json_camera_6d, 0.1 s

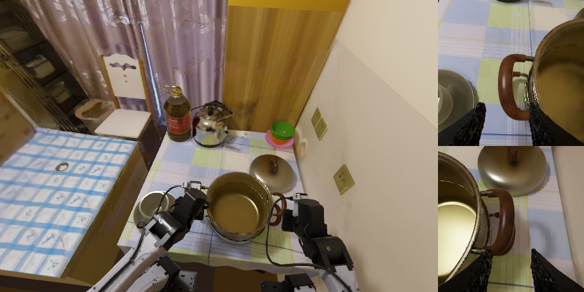R 271 257 701, 6 -1 100, 99 9 -5, 41. L -97 213 715, 5 -6 100, 100 8 -4, 46. Camera 870, 3 -69 -72
{"right": {"position": [0.271, 0.257, 0.701], "rotation": [0.088, -0.996, -0.017, 0.995, 0.089, -0.054], "gripper": 0.041}, "left": {"position": [-0.097, 0.213, 0.715], "rotation": [0.081, -0.994, -0.067, 0.995, 0.084, -0.045], "gripper": 0.046}}

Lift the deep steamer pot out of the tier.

{"right": {"position": [0.270, 0.240, 0.695], "rotation": [0.077, -0.993, -0.087, 0.996, 0.080, -0.038], "gripper": 0.041}, "left": {"position": [-0.101, 0.210, 0.713], "rotation": [0.077, -0.994, -0.082, 0.996, 0.079, -0.028], "gripper": 0.045}}
